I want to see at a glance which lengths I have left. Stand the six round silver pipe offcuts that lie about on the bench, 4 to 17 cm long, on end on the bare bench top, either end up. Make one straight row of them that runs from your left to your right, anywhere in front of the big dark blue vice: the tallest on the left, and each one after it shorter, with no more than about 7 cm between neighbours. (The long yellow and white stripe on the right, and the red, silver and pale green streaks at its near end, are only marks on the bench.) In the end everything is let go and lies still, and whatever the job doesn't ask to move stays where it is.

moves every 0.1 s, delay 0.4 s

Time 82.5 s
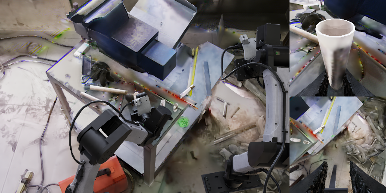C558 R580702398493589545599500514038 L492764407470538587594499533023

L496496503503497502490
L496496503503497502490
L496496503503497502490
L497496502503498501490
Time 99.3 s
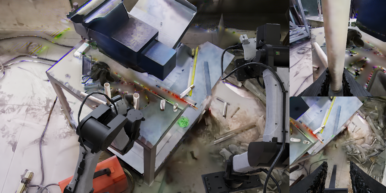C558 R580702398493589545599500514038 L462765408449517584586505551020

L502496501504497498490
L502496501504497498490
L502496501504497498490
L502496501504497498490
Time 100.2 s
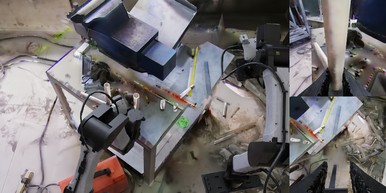C558 R580702398493589545599500514038 L462765409447516584585504553020

L501496500
L500496501
L500497501
L500497501
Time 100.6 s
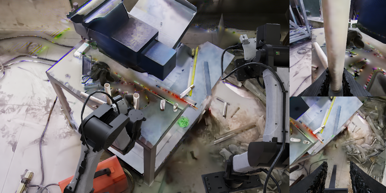C558 R580702398493589545599500514038 L463765408447515583584503553020

L500497501
L500498501
hold
hold
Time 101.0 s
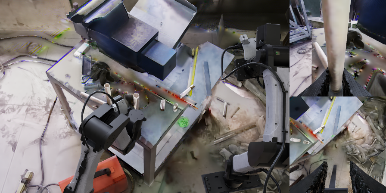C558 R580702398493589545599500514038 L463765408446515583584503554020

hold
hold
hold
L500503500499500501490
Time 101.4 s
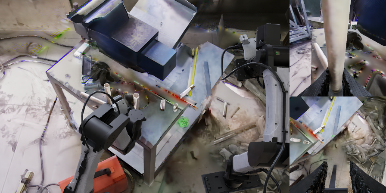C558 R580702398493589545599500514038 L463764408446514583584501554020

L500507500498500502490
L500508500
L499508499497500502490
L499505499498500501522
L499505499498500502522
L499505499498500502519
L499506499497500502500
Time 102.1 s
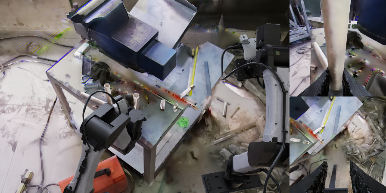C558 R580702398493589545599500514038 L463765409446514583584501554020

L499507498497501502500
L499507498497501502500
L499506498497501502500
L499505498497501502500
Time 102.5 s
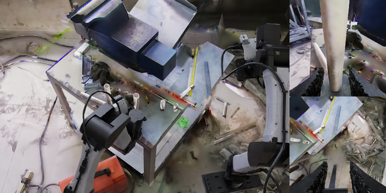C558 R580702398493589545599500514038 L463765409446514583584500554041

L503496495499502501500
L507488491500504500500
L511480483500506499500
L514472478502507499500
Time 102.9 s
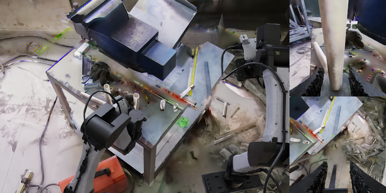C558 R580702398493589545599500514038 L463765409446514583584501554041

L514468471501507497500
L510472464499506498500
L505478463498504499500
L495485463497506493500
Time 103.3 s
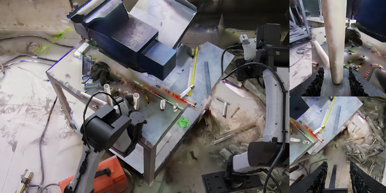C558 R580702398493589545599500514038 L465764406449515585586502552041

L486491463496510488500
L473499466492509484500
L469505472488509482500
L474512481487507484500
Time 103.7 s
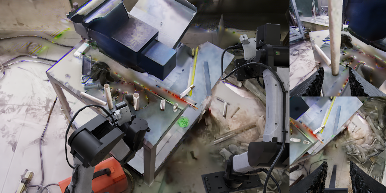C558 R580702398493589545599500514038 L469755396457515589590499544041

L473512488485504483500
L475511493483503480500
L472507498482501477500
L475502501482500475500
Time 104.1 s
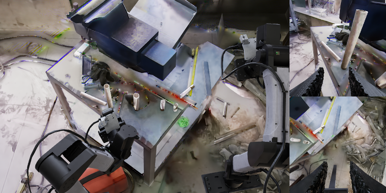C558 R580702398493589545599500514038 L461750387465524591591486539041

L481503505480499475500
L484504505479499475500
L487506506478498476500
L489507506477498476500
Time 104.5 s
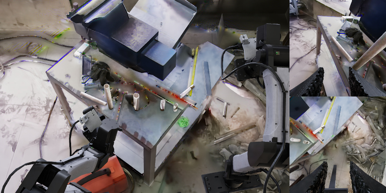C558 R580702398493589545599500514038 L449750386468540586586474544041

L493509506476497477500
L494506505476496477500
L497504505476495477500
L497503504476495477500
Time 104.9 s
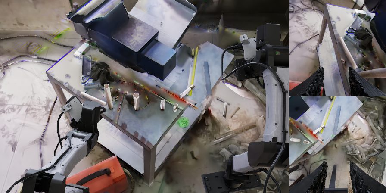C558 R580702398493589545599500514038 L440749391472560575575465556041

L500503503476494478500
L503503502475494479500
L508503501474494479500
L509502500473494479500
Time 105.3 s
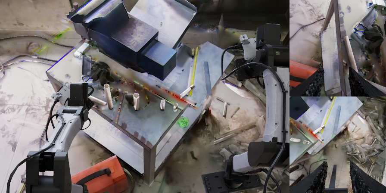C558 R580702398493589545599500514038 L435749398481579558564466569041

L514503500473494480500
L518504500473495481500
L527507503474496482500
L532509504475497483500
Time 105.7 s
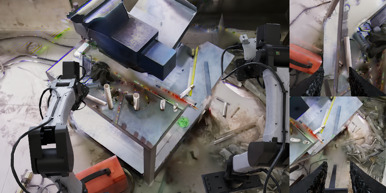C558 R580702398493589545599500514038 L433749405492592539554471579041

L528507495480497486500
L527510491484499490500
L526510489487500492500
L523510497491501494500
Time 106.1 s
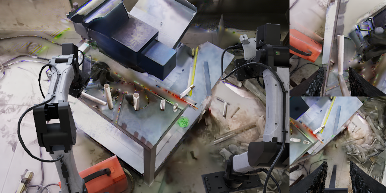C558 R580702398493589545599500514038 L436750415503598521547481586041

L521511499493501494500
L516506494493500495500
L511505492494500496500
L508504491494499496500
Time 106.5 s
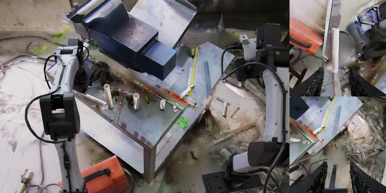C558 R580702398493589545599500514038 L441755418508599510546487588041

L506507491494499496500
L506509491493500497500
L505510492493500497500
L504509492494500497500
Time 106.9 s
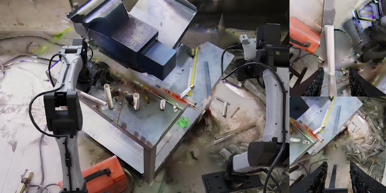C558 R580702398493589545599500514038 L444758420509599508546489588041

L504506493495500497500
L504502493496499497500
L504501493496499497500
L505501493496499497500
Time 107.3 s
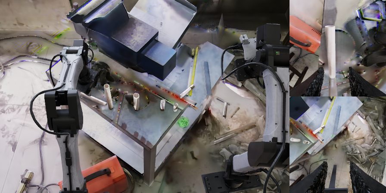C558 R580702398493589545599500514038 L444761420509599505546491588041

L505501493496500497500
L505501493496500497500
L505500493496500497500
L504499493497500497500
L503498493497500498500
L503499494497500498500
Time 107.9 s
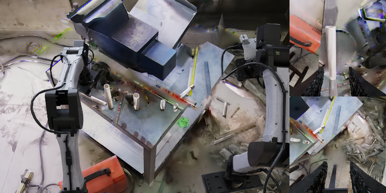C558 R580702398493589545599500514038 L444762420509599504546492588041

L501499496
L501499498
hold
hold
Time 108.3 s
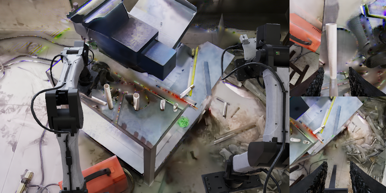C558 R580702398493589545599500514038 L444762419511599502546493588041

hold
hold
hold
hold
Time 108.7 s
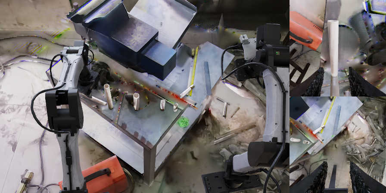C558 R580702398493589545599500514038 L445762418512599501546494588041

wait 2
L500509503
L500516505500502500500
L500517505
L500519505500502500500
L500516507501502500500
L500516506501501500500
L500514506
L499511505501501500500
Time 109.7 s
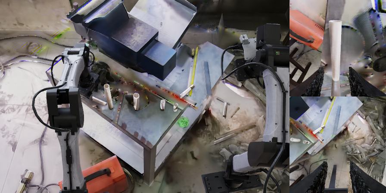C558 R580702398493589545599500514038 L445766417512599497546497589041

L499510503500501500500
L500511500499501500500
L500510500499501500500
L500507501499501500490
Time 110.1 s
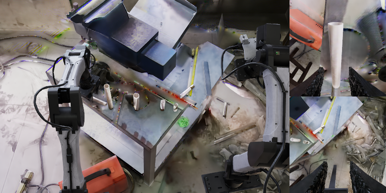C558 R580702398493589545599500514038 L445769417512599495546499589041

L500507501499501500490
L500505502500501500494
L500502501
hold
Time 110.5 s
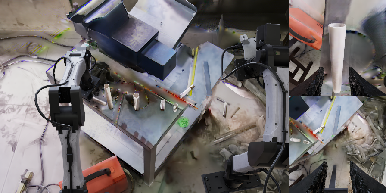C558 R580702398493589545599500514038 L445772417512599493546501589039

hold
hold
hold
hold
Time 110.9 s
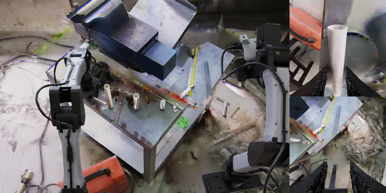C558 R580702398493589545599500514038 L445773417512599492546502589031

hold
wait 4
L500500501501500500468
L500500501500500500468
L500500500500500500484
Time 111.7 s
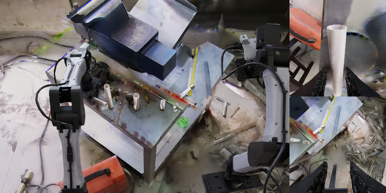C558 R580702398493589545599500514038 L445773417512599492547501588031

L500500500500500500484
L500500500500499500484
L500481497503501500490
L500461495506502500490
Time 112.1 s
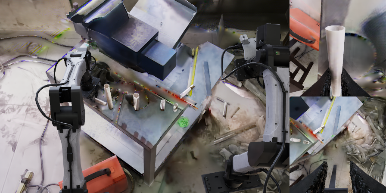C558 R580702398493589545599500514038 L445774417512599493547501588016

L493444489509506498490
L486427485511509495490
L484427488517511497490
L481438490520510500490
L490452483520511505490
L499459485523513508490
L504461483525513511490
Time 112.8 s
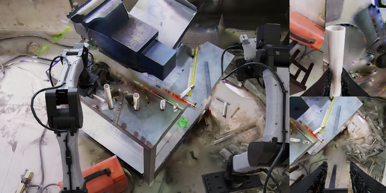C558 R580702398493589545599500514038 L444762416514599500552492585016

L505461485528512513490
L509463488529512514490
L510467490530510514490
L509470494530509515490
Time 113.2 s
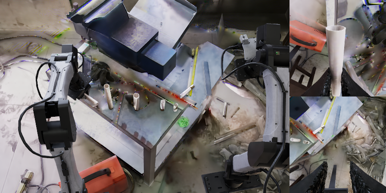C558 R580702398493589545599500514038 L441750407514598512560482578016

L509472496530508515490
L510471500531507515490
L510471502532506514490
L511471504533505514490
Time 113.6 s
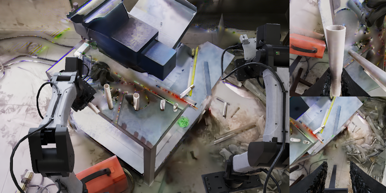C558 R580702398493589545599500514038 L445744396508595530572473564016

L511470505534504514490
L513469507535504514490
L513467509535503513490
L513465512536503512490
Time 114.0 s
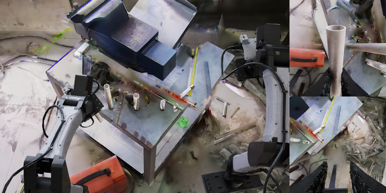C558 R580702398493589545599500514038 L451743388502587549582470550016

L514463513537502511490
L515463514538502510490
L517461514539502508490
L518460517539501507490
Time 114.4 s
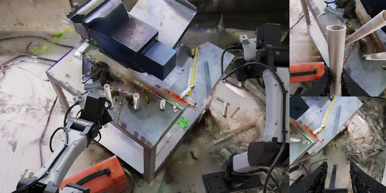C558 R580702398493589545599500514038 L457743384499575566590472533016

L519459518540501506490
L520455520541502503490
L521454521541502501490
L521458525540503501490
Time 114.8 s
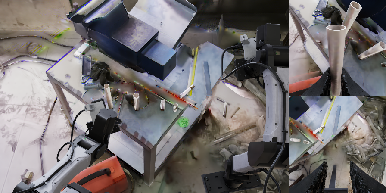C558 R580702398493589545599500514038 L464744383499557582596478517016

L521460529539505501490
L517467534534504501490
L514472538530503500490
L514476539527504500490
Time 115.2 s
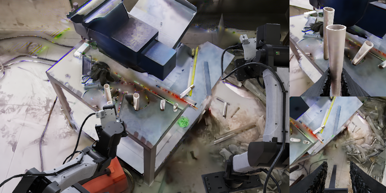C558 R580702398493589545599500514038 L471745385503536593599486502016

L511465534525503496490
L510461536522502494490
L508465536519501493490
L504478535514500494490
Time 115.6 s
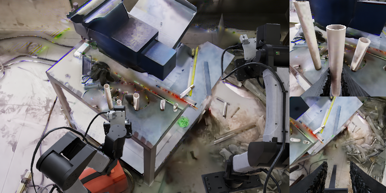C558 R580702398493589545599500514038 L476754393506525597600498494016

L503482525511500495490
L502484517509500495490
L502483514509499495490
L502486514508499495490
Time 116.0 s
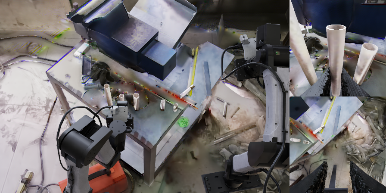C558 R580702398493589545599500514038 L478755402507517598600501493016

L501485513508498495490
L500486511507499495490
L500489508506499496490
L499492507505499496490
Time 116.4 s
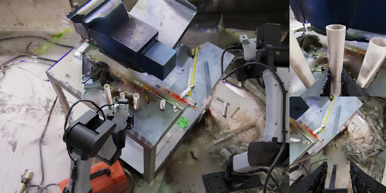C558 R580702398493589545599500514038 L478758405507518598600503493016

L499495507504499497490
L499498506502499498490
L499498506
L499498505
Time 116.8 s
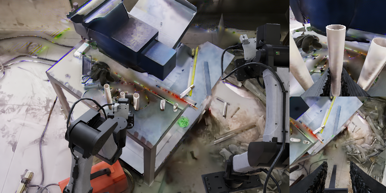C558 R580702398493589545599500514038 L478759406507517598600502493016

L499498505
L499498505
L499498505
L499498505
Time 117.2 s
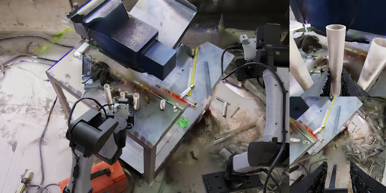C558 R580702398493589545599500514038 L478759406507517598600502493016

L499498505
L500498503
L500498502
L500498501
L500498501
L501498501
L501498501
